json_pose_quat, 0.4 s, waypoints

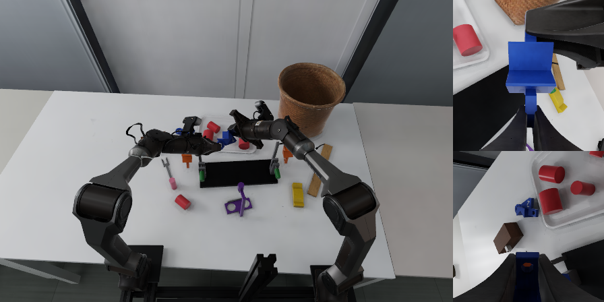R 431 21 219, 46 61 -64, -24 -61 -76, 20. L 367 72 203, 34 -79 -51, -47 -62 63, 8. Camera -141 24 937, 56 2 -83, 6 -100 2
{"right": {"position": [0.431, 0.021, 0.219], "rotation": [0.390, -0.880, 0.210, -0.171], "gripper": 0.020}, "left": {"position": [0.367, 0.072, 0.203], "rotation": [0.414, 0.858, -0.143, 0.269], "gripper": 0.008}}

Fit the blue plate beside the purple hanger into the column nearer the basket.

{"right": {"gripper": 0.041}, "left": {"position": [0.372, 0.073, 0.204], "rotation": [0.412, 0.857, -0.142, 0.274], "gripper": 0.000}}
